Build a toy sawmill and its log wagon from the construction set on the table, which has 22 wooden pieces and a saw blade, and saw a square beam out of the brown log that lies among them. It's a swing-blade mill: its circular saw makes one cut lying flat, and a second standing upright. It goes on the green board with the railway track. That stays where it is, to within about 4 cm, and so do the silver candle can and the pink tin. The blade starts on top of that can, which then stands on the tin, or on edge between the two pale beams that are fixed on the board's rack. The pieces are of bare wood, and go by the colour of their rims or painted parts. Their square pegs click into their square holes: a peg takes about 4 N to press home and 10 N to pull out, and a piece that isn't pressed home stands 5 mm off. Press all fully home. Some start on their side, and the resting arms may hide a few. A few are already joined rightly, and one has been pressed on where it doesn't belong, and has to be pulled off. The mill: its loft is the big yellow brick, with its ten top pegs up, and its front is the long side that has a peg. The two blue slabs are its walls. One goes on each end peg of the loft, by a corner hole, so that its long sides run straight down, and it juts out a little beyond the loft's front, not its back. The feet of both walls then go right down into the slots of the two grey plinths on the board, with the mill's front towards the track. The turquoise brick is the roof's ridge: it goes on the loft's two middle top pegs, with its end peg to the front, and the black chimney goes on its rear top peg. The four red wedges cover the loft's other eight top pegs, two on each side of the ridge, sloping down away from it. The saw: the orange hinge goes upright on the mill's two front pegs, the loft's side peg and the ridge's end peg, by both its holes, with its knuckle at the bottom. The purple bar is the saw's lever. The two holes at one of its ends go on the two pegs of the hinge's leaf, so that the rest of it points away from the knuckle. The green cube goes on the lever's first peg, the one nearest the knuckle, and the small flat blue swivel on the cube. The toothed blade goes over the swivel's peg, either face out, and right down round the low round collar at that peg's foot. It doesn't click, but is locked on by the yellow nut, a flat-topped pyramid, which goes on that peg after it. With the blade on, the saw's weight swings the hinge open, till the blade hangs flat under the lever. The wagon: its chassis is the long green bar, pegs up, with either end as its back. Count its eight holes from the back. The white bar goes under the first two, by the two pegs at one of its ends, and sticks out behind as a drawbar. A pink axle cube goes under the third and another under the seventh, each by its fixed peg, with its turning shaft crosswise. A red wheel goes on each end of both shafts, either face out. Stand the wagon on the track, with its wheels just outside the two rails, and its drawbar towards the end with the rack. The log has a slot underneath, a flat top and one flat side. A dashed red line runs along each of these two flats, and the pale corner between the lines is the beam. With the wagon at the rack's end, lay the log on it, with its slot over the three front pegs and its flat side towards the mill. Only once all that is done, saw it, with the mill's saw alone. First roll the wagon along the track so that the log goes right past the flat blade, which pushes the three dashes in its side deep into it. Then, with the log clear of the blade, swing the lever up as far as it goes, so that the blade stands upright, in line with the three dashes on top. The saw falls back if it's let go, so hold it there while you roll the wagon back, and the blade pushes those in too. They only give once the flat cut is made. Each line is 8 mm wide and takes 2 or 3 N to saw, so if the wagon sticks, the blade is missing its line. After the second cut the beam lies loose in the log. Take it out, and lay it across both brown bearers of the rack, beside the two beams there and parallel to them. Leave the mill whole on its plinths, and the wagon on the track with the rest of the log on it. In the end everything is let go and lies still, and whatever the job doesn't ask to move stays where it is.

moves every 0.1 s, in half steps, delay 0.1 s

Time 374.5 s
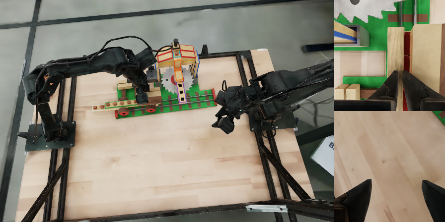C569 R541675310449585485540538583051 L477691351528596503511500401003

L494514503
L492514501
L492516501497498506500
L494516499497498506500
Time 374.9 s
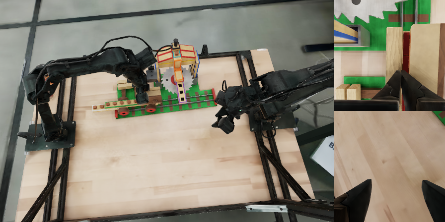C569 R541675310449585485540538583051 L477691352529596504511500401000

L494514501498498504504
L492514499
L492500501
L492486503499500506500
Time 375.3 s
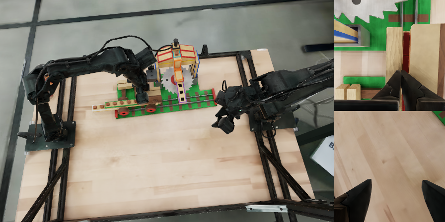C569 R541675310449585485540538583051 L477691352529596503511500401000

L487470513
L482458522
L449502529
L419552530
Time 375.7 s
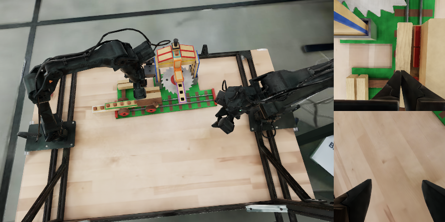C569 R541675310449585485540538583051 L472686355525597503512500401000

L400584530
L400584532
L431574523
L461568512
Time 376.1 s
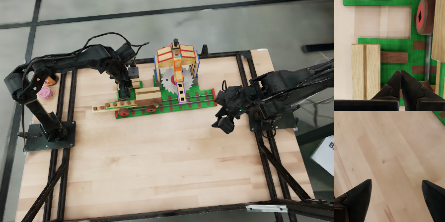C569 R541675310449585485540538583051 L454701361525597503512500401000

L488536503
L494514499
hold
hold
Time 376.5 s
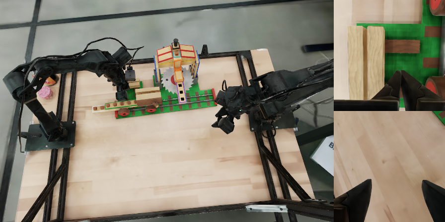C569 R541675310449585485540538583051 L451707362525597503512500401000

hold
L500468498
L502436498
L510406499500500500524
L515396495500500500524
L538408486500500498517
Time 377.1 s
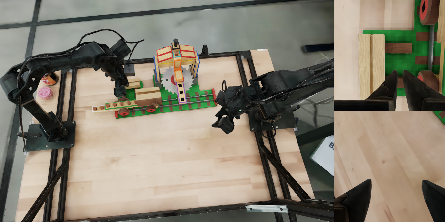C569 R541675310449585485540538583051 L452697362525597502512499401006

L559426478
L567462475502502500500
L559488478
L548502481
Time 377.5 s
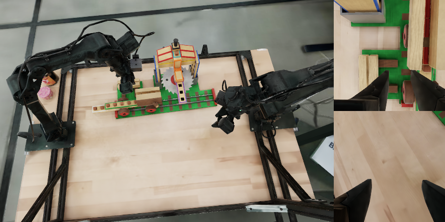C569 R541675310449585485540538583051 L463682357526597503511500401023

L537500488
L531500489
L525502490500502498500
L521502494
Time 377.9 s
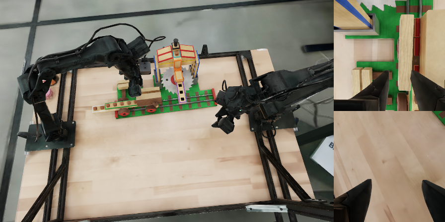C569 R541675310449585485540538583051 L470683355525597503510501401023

L517500496
L515500495
L511500495
L508502497
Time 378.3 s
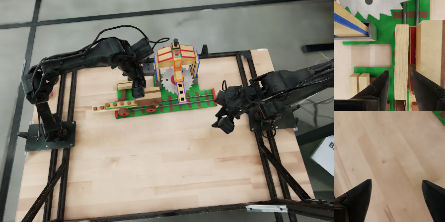C569 R541675310449585485540538583051 L473683354526597503510500400023

L510500499
L510500497
L508500497
L504500498
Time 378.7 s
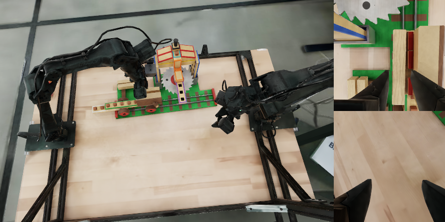C569 R541675310449585485540538583051 L475683353526597503510500400023

hold
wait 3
L502522500
L500542500498500500500
L500542500
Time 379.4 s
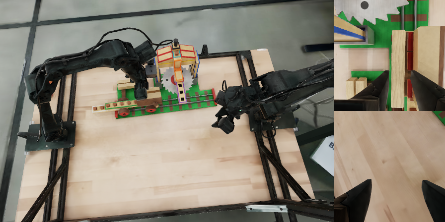C569 R541675310449585485540538583051 L476686353526597503510500400023

L500532500
L502526500
L500526500
L500516500500500500494
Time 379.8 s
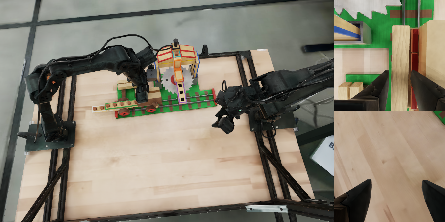C569 R541675310449585485540538583051 L475692353526597502510500401023

L500506500500500500494
L500500500500500500488
L500500500500500500490
L502500500500500500494
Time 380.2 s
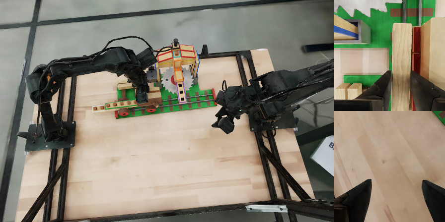C569 R541675310449585485540538583051 L475694353526597502510500401018

L500500500500500500494
L500500500500500500494
L500500502500500500504
L500482502
L500468504
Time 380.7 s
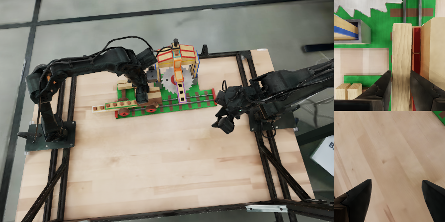C569 R541675310449585485540538583051 L475693353526597502510500401018

L499452512
L498444516
L497462512
L500488504
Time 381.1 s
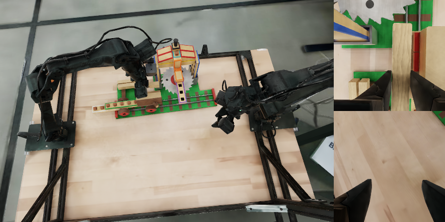C569 R541675310449585485540538583051 L475684355526597503510500401018

hold
hold
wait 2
L477516506
L457534512
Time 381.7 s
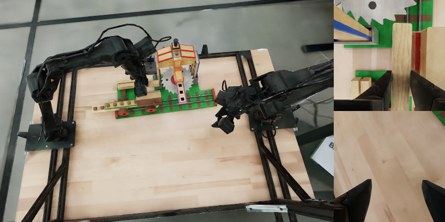C569 R541675310449585485540538583051 L475684355526597502510500401018

L442546514
L442546514500498502500
L440546514
L461530510
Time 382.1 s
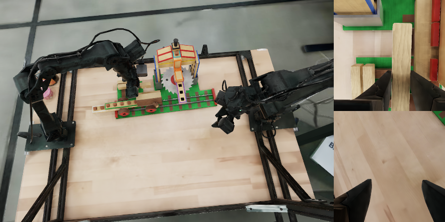C569 R541675310449585485540538583051 L464692358525597502511499401018

L465528511500498500500
L463530508
L461534508
L469526507
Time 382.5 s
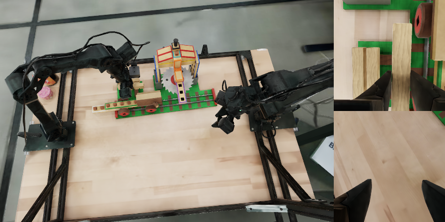C569 R541675310449585485540538583051 L456698360525597502512499401018

L475520506
L483520504
L492518503
L494518499
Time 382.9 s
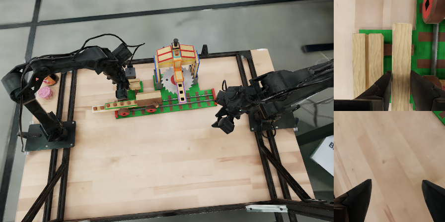C569 R541675310449585485540538583051 L452702361526597502512499401018

L496514500
L496514500
L496512502502498500500
L496510502
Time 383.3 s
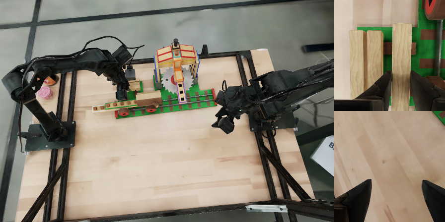C569 R541675310449585485540538583051 L451705362526597503512500401018

L496510502
L498508500
L498504498
hold
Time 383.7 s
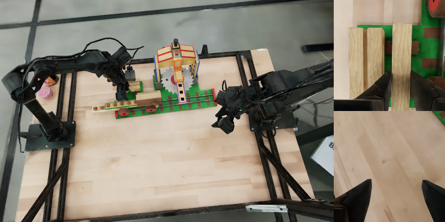C569 R541675310449585485540538583051 L451707362526597504512501401018

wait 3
L500510498
L500522498
L500524500
L500520500
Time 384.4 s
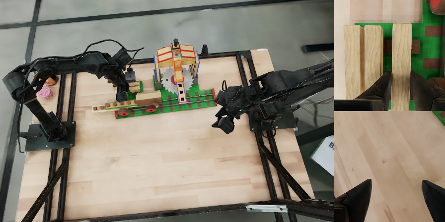C569 R541675310449585485540538583051 L451709362526597504512501401018

L500510500498500500514
L500504500498500500506
hold
hold
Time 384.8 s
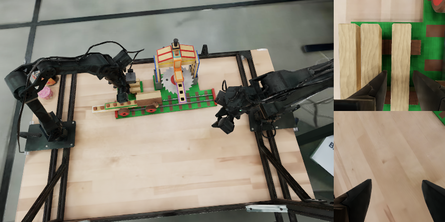C569 R541675310449585485540538583051 L451711361526597503512500401026

hold
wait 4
L492480497
L488458499
L482438498
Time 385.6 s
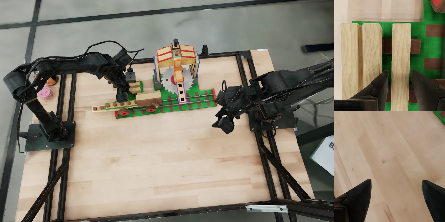C569 R541675310449585485540538583051 L450709361526597503513500401024

L476430498
L472424497
L470424497
L472434497
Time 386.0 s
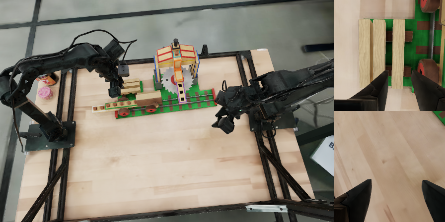C569 R541675310449585485540538583051 L446697361526597503513500401024

L476442498
L486468499
L496488500
hold
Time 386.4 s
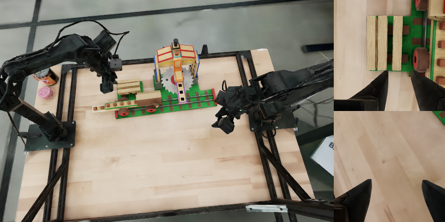C569 R541675310449585485540538583051 L442686361526597503513500401024

hold
hold
hold
hold
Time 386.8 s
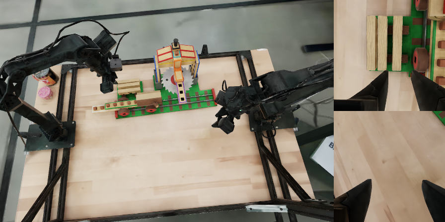C569 R541675310449585485540538583051 L442686361526597503513500401024

hold
hold
hold
hold
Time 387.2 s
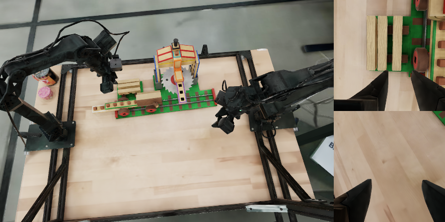C569 R541675310449585485540538583051 L442686361526597503513499401024

hold
hold
hold
hold
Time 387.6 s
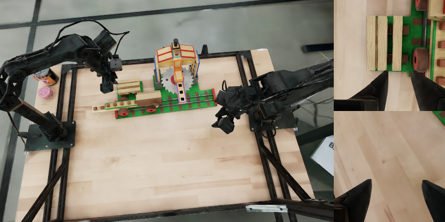C569 R541675310449585485540538583051 L442686361526597503513500401024

done
